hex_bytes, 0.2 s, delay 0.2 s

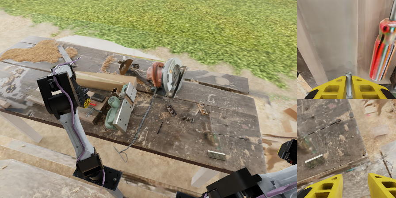R 466 512 179, 26 88 41, 84 1 -55, 29. L -353 710 532, 19 98 -8, 38 0 92, 6. Camera 777, 0 78 63, 100 0 0

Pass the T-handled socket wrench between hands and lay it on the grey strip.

800800800800800800B058048057FC8017FA80CFFF
